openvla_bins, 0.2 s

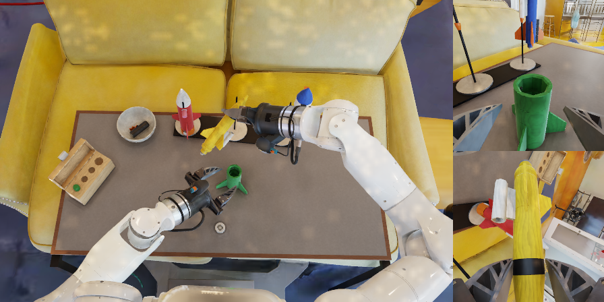R 18 -97 1078, -78 -15 61, -59 -16 -79, 30. L -3 83 1235, 72 -41 56, 64 71 -30, 65. Camera 1459, 2 -41 -91

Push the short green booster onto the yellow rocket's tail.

128 128 128 128 128 128 0 134 124 133 128 128 128 207
